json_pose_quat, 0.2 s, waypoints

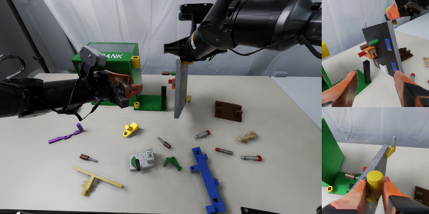R 421 -98 283, 79 6 -61, 6 -100 -2, 20. L 330 71 239, 63 -72 -29, -75 -66 0, 50. Camera -14 -12 481, 72 0 -70, 0 -100 0
{"right": {"position": [0.421, -0.098, 0.283], "rotation": [0.023, -0.896, -0.020, -0.443], "gripper": 0.020}, "left": {"position": [0.330, 0.071, 0.239], "rotation": [0.245, 0.733, -0.331, 0.542], "gripper": 0.050}}

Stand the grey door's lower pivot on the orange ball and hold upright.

{"right": {"position": [0.419, -0.109, 0.275], "rotation": [-0.009, -0.900, -0.022, -0.435], "gripper": 0.000}}
